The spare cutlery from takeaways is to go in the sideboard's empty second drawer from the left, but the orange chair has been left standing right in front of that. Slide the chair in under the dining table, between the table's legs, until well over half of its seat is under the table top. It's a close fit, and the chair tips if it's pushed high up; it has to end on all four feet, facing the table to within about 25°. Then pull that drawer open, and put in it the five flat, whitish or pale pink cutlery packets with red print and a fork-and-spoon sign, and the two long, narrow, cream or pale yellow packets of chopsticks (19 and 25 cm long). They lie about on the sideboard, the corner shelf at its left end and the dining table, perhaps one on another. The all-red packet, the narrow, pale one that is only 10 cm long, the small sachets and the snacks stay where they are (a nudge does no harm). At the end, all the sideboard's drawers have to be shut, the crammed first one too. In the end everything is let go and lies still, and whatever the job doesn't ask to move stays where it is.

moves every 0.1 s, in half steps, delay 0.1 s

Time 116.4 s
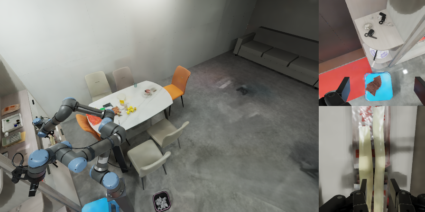C544 R168893515501600500580500560035 L323739323453587485472502596088

R500360500
R512352505498500504500
R523356508493500508500
R570398525484500521487
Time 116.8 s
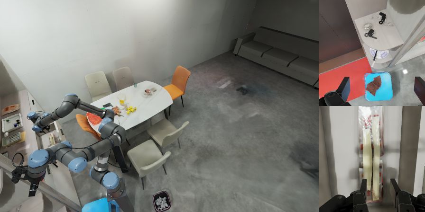C544 R170867516498600499580502560035 L323739323453587485472502596088

R606438536476500530487
R637476548471500538476
R635484548471500540487
R631516546469500544478
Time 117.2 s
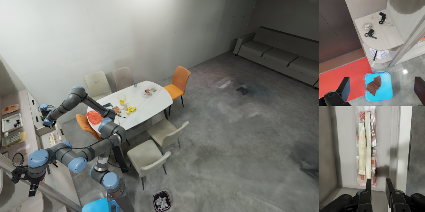C544 R192859524477596482576529558012 L323739323453587485472502596088

R623538543467500546489
R576588524469500540489
R535620511473500534500
R495624490480500523500
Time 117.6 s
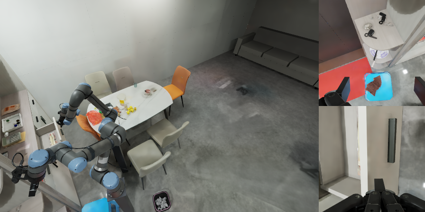C544 R207871529453581465564559549000 L323739323453587485472502596088

R483598483485500517500
R470554474493500508500
R468528472
R468506472
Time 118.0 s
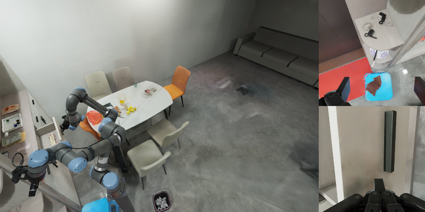C544 R204883526447574460559567545000 L323739323453587485472502596088

R468508474
R456506465
R445506454
R436504447
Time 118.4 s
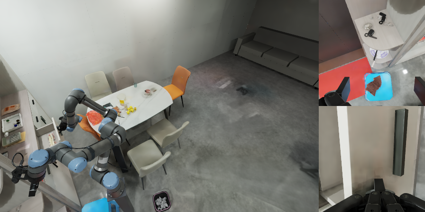C544 R195883519447575460559567545000 L323739323453587485472502596088

R434506445
R432506445
R434506445
R434506445
